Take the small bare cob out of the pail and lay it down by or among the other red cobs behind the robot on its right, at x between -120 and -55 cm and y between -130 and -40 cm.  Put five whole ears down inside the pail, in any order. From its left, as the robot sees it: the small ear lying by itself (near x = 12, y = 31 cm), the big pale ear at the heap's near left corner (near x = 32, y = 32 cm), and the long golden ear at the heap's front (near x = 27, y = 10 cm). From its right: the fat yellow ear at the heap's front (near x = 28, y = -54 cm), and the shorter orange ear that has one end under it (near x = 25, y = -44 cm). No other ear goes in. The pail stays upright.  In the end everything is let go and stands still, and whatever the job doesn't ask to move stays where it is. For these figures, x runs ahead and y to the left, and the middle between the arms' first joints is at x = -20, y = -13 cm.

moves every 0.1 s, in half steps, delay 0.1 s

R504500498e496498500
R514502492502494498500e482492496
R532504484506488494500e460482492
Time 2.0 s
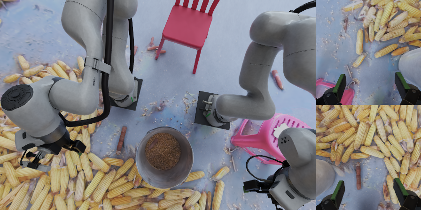C578 R411662234491589455402499518091e454616377 L598664195490589455402499520091e613616344

R554508474510480490500e434470481
R574510465514472486500e408458469
R592512459520464482500e388446451
R606514457524460482500e377438431
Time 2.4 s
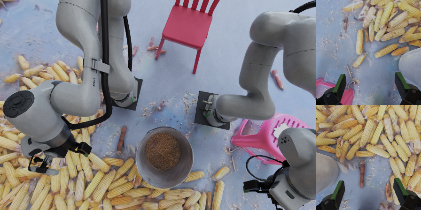C578 R417664232496590456401501511091e449615376 L598664195490589455402499520091e613616344

R618518455530456482500e373432409
R628524457534452484500e377428385
R634528461538450488500e387428363
R640534465540450492500e405430345
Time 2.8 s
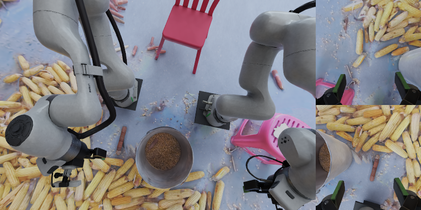C578 R437668226515594470401511487091e429606365 L598664195490589455402499520091e613616344

R642538471542448498500e427434331
R644540479542448504500e453440324
R642542487540450510500e481448322
R638542495536452514500e509454328
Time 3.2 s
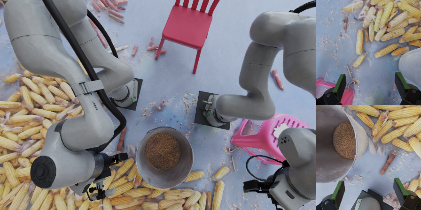C578 R460674224522597494408518465091e417598344 L598664195490589455402499520091e613616344

R632542501534454520500e533462338
R622538509530456522500e553470352
R614534513526458526500e569476371
R602530515520462526500e579482391
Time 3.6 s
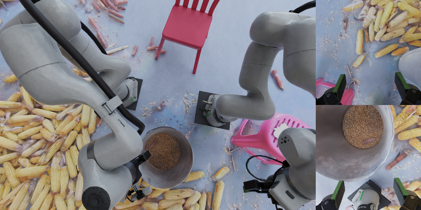C578 R481682226514598515418519447091e420593323 L598664195490589455402499520091e613616344

R590524515516466526500e581488411
R574520513512470524500e579492431
R558514510508474522500e570496447
R542506506506480518500e558498462
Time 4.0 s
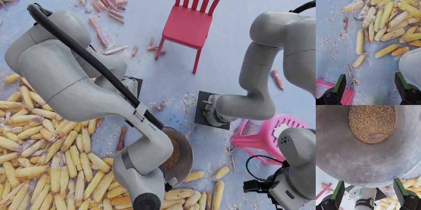C578 R497687231500597524426516434091e429591310 L598664195490589455402499520091e613616344

R522500502504486514500e540500476
R506494496502490510500e524500486
R496492492500494506500
R490490492
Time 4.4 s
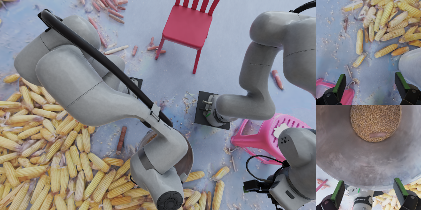C578 R502689232493596525430513430091e436590306 L598664195490589455402499520091e613616344

R488490494
R490490496
R490490496
R494492498
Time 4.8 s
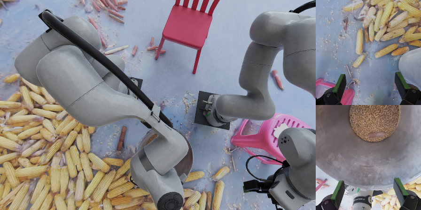C578 R502688232492596525430512430091e436590306 L598664195490589455402499520091e613616344

R496494498
hold
hold
hold
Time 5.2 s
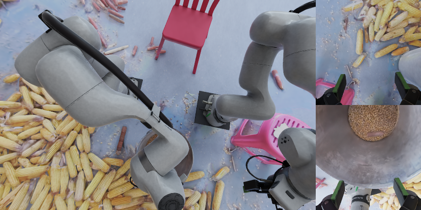C578 R501687231490596525431512429091e436590306 L598664195490589455402499520091e613616344

hold
R496530506502500500460
R492558508504500502460
R490588512506502502460
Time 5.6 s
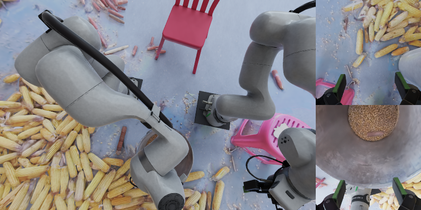C578 R501688231490596525431512429083e437591305 L598664195490589455402499520091e613616344

R492608510504502502460
R494616510504502500460
R498616512506504500460
R500616514506504498469
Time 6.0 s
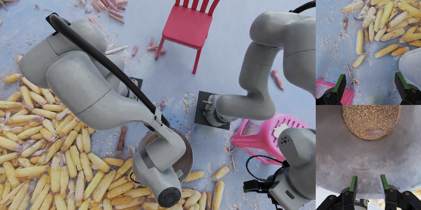C578 R497701233487595527431511428042e441591304 L598664195490589455402499520091e613616344

R502614512506504498480
R500614512506504498490
R498614510506506498500
R498616510506506498500
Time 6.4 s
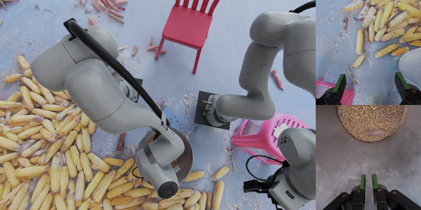C578 R496715235485594530431512428016e449592301 L598664195490589455402499520091e613616344

R496616508504506498500
R494616508504506500500
R490616508502506500500
R488618508502506500500
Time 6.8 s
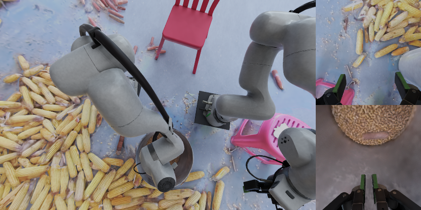C578 R495728236484593533431513429016e459594299 L598664195490589455402499520091e613616344

R488618510502506500500
R486618510502506500500
R484620508502508502500
R482614506500508500500
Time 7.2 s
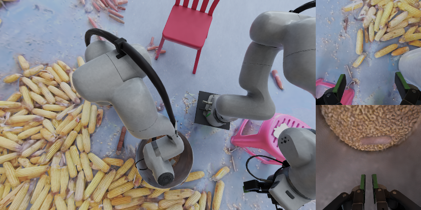C578 R494744238483592534431513429016e472599295 L598664195490589455402499520091e613616344

R482604506500508500500
R484590504500508500500
R490564502500508498500
R494554498500508496500
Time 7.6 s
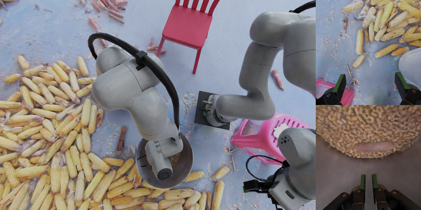C578 R491756240480592535431512429016e481605291 L598664195490589455402499520091e613616344

R496546496498508496500
R496544496498508496500
R496542498498508496500
R496542498500508496500
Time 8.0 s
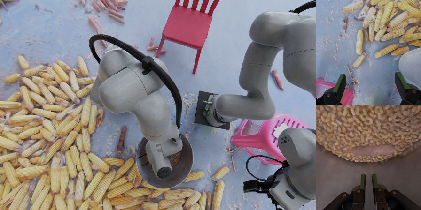C578 R491761241480591535431512429016e485608290 L598664195490589455402499520091e613616344

R496540498500508496500
R496540496500508496500
R496540496498508496500
R496536498498508496500
